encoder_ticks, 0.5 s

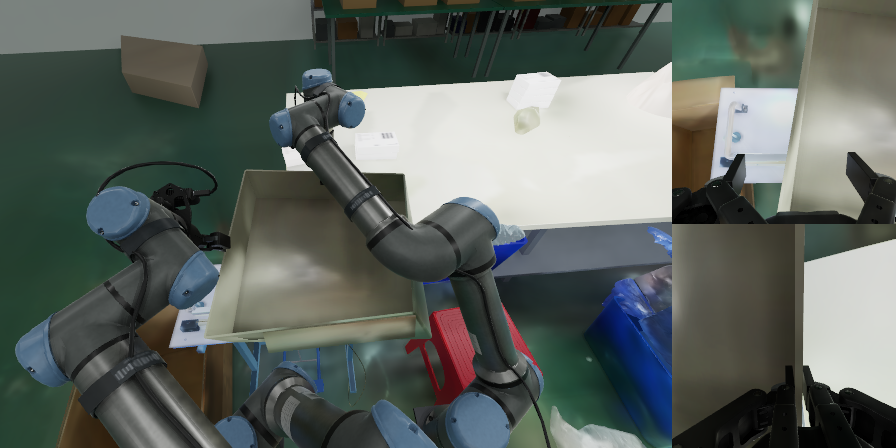R joints -57 -128 -34 -112 93 -50, 666 21 318, -8 0 -100, 99 -14 -8, 9. L joints -45 -53 -111 -85 70 39, 369 317 374, 47 0 -88, 2 -100 1, 87. Camera -96 35 940, 67 -4 -74, -8 -100 -2
1394,597,1659,771,3104,1474,9,1537,1447,779,1082,2849,2494,87

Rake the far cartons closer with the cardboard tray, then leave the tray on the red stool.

1456,745,1612,744,3002,1650,0,1537,1447,779,1082,2849,2494,87
